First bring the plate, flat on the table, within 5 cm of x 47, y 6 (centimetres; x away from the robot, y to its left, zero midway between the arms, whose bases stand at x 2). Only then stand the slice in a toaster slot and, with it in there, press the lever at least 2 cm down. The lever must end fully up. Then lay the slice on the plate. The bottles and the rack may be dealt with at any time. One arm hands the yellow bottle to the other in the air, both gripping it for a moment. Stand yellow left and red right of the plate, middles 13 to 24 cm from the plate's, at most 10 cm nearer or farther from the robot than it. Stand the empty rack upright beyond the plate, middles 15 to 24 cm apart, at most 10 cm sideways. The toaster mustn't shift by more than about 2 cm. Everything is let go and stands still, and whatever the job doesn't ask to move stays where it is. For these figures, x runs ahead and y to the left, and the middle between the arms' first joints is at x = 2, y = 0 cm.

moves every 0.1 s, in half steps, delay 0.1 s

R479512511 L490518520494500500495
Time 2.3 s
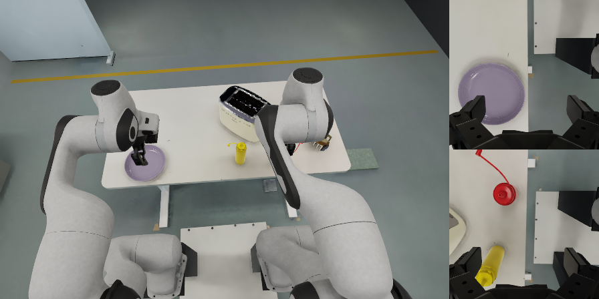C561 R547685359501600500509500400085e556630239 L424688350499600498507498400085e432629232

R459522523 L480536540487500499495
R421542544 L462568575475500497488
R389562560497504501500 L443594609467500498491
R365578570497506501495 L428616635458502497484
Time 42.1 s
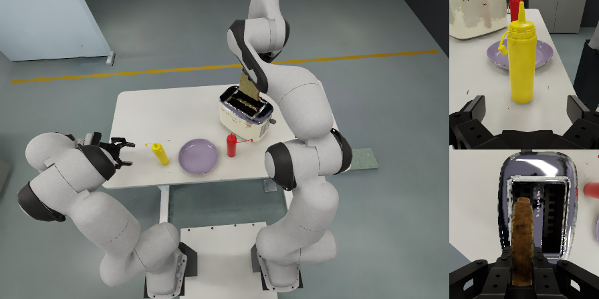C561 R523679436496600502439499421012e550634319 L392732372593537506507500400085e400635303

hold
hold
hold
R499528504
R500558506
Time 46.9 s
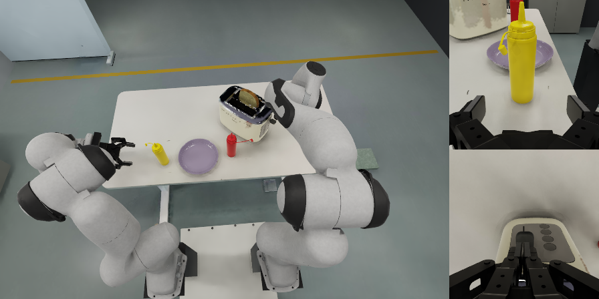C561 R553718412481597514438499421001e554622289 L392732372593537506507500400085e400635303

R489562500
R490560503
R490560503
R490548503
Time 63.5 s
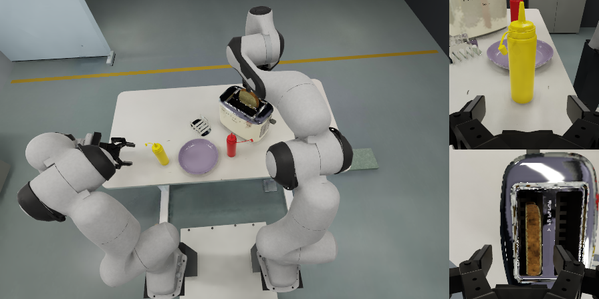C561 R526693437502600501437502422064e550634320 L392732372593537506507500400085e400635303

R492500488
R497500490
R500498494
hold
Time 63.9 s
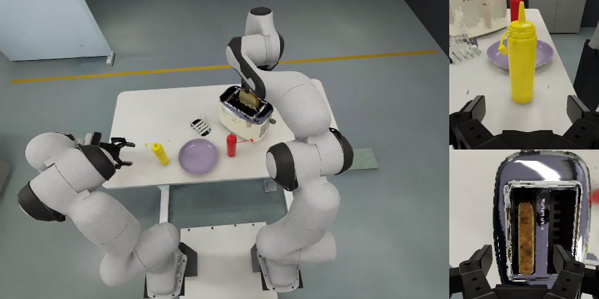C561 R524694436500600499438499421064e550633319 L392732372593537506507500400085e400635303

hold
hold
hold
hold
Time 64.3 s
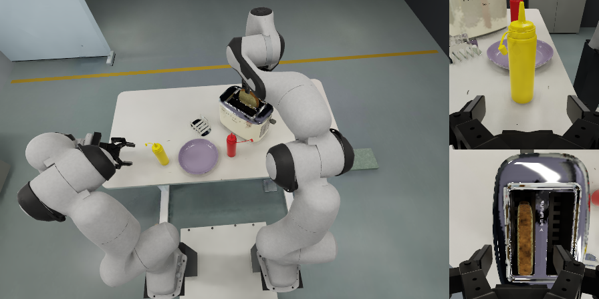C561 R525693435500600500438500421064e550633318 L392732372593537506507500400085e400635303

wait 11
R495520502500500500495
R489540500500500500495
R489558500500500500494
R490570498
R495572496
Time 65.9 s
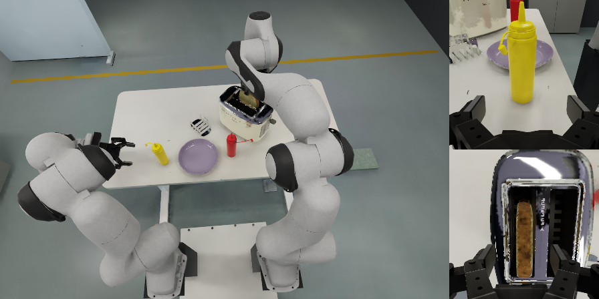C561 R524697436500600500439500421057e550633318 L392732372593537506507500400085e400635303

R500568496
R501546496
R501524496
R501508496500502500460
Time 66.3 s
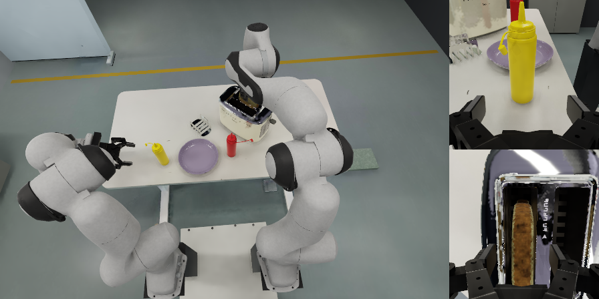C561 R523707436499600499439499420056e550633319 L392732372593537506507500400085e400635303

R501500498500502500460
R501500498500502500460
R501500498500502500460
R501500498500502500466
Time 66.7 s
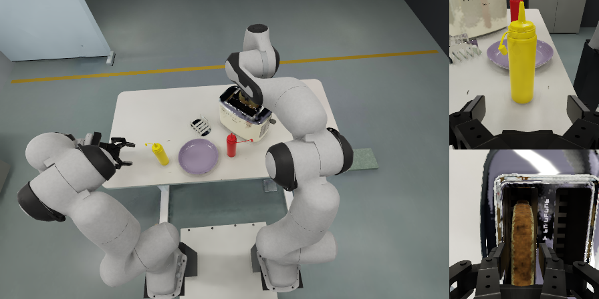C561 R523708436499600499439499421030e550633319 L392732372593537506507500400085e400635303

R501500498500502500475
R501500498500502500483
R499500497500502500488
R499500497500500500488
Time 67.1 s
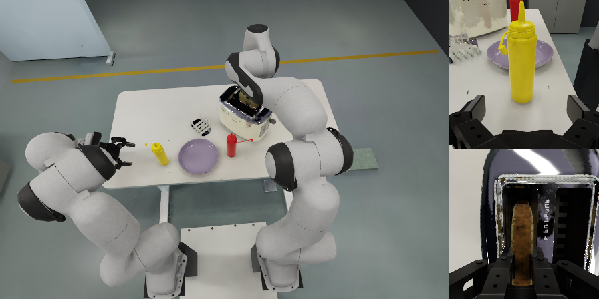C561 R523708436499600499439499421012e550633319 L392732372593537506507500400085e400635303

R499500497500500500488
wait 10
R500472500
R500446500
R500402500
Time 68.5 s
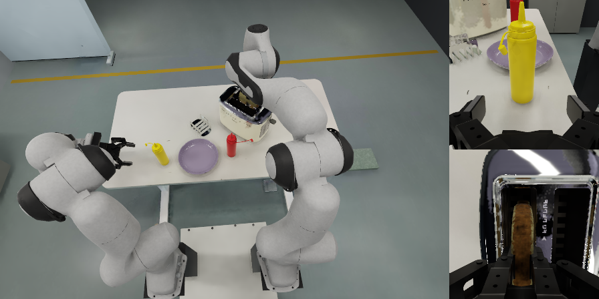C561 R523707435499600500439499421012e550633318 L392732372593537506507500400085e400635303

R500366500
R500344500
R501336503
R481366484495508507490
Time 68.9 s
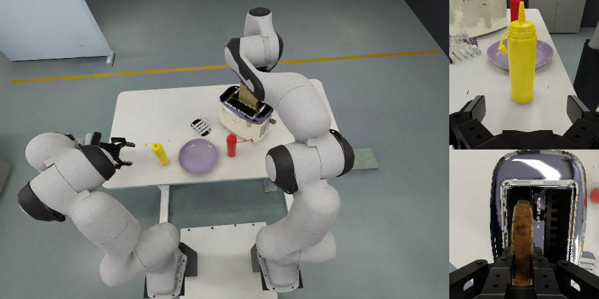C561 R523693435500600501439501421012e550632317 L392732372593537506507500400085e400635303

R461398461492518514490
R427446429489534528490
R404480398487546538490
R394500371486554542490
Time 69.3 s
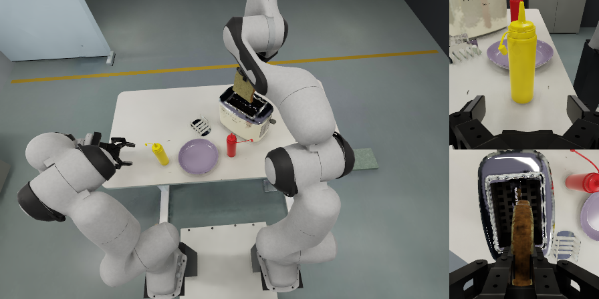C561 R515674429489599500431492428012e549630313 L392732372593537506507500400085e400635303

R393510355488558542490
R396518348490560543490
R398526344490562543490
R406544350490564543490
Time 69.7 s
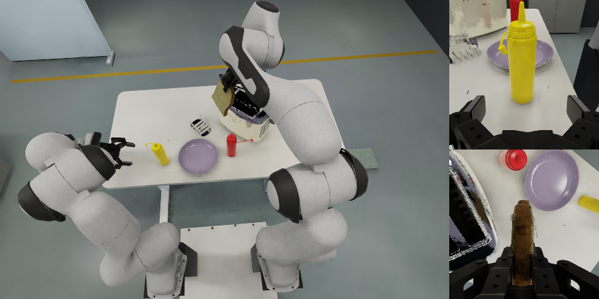C561 R496673411464593499419468451012e549624296 L392732372593537506507500400085e400635303

R413562359491564544490
R426590375491566544490
R437610387491566544490
R452634404491564544490
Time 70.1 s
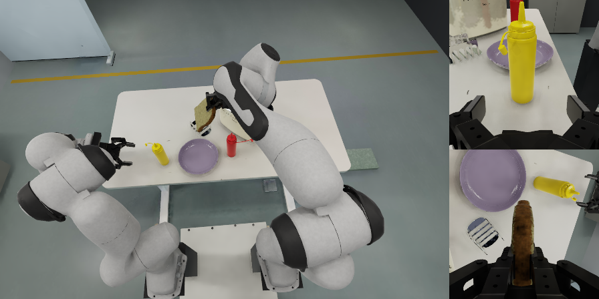C561 R480681393442581508419444480012e548622273 L392732372593537506507500400085e400635303

R461650418490564543490
R469662432490562541490
R472652446494552538490
R478616462497536525490
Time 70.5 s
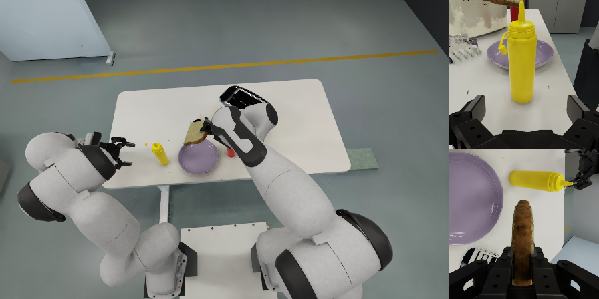C561 R473704381429565527435425511012e549623261 L392732372593537506507500400085e400635303

R474606473498530523490
R465596486499528523490
R462574494502518518490
R461570500503508510490
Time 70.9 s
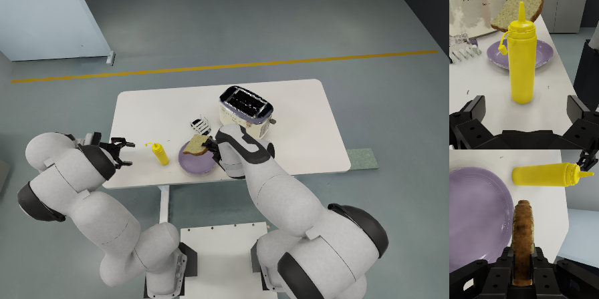C561 R473721375427556540451417526012e549623263 L392732372593537506507500400085e400635303

R462560509502502505490
R462550515
R464546520506496502490
R463542524506494502490
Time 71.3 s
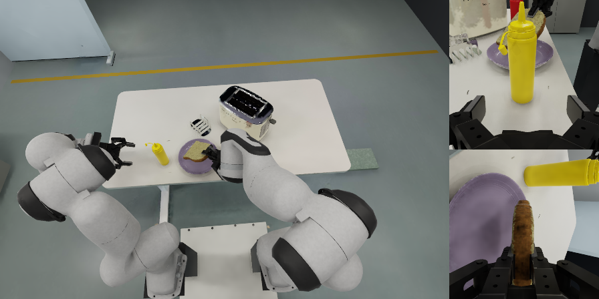C561 R472732373428555543454416530012e546622271 L392732372593537506507500400085e400635303

R461538528507494503490
R459522527507492505490
R460506525507492505490
R462494526506492507533
